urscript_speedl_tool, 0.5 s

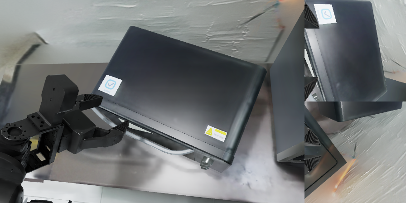R 314 412 220, -24 67 70, 68 -40 62, 16. L -181 523 176, 46 74 49, 73 0 -69, 83. Camera 883, -17 92 35, 98 18 0

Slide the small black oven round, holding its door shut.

speedl(in_tool([0.063, -0.077, 0.079, 0.04, -0.28, -0.39]), a=5) # right
rq_move(250) # right
speedl(in_tool([-0.034, -0.084, -0.005, -0.19, -0.26, 0.24]), a=5) # left
rq_move(33) # left
